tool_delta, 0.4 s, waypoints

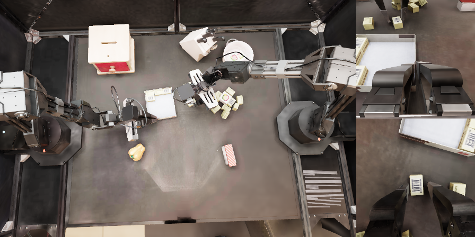R 55 894 268, -38 91 -18, -46 -1 89, 28. L -88 890 196, 90 42 14, 15 -1 -99, 1. Camera 917, 0 98 22, 100 0 0

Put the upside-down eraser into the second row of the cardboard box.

R500499502501499500499 L500500500500500500499
